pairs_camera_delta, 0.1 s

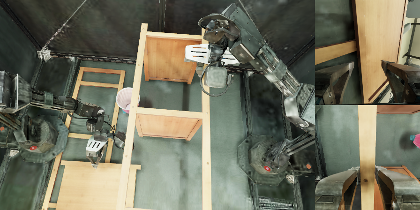R 150 -96 639, -2 44 90, -100 -8 2, 21. L -241 228 821, -7 93 35, -7 35 -93, 50. Camera 890, 1 -38 -93

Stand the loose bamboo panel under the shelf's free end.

R: position x=+0 y=+0 z=+4 rotation rx=-0.3 ry=+0.5 rz=+0.5 grip=-21 | L: position x=-2 y=+2 z=+10 rotation rx=-0.9 ry=-1.1 rz=-1.6 grip=+1
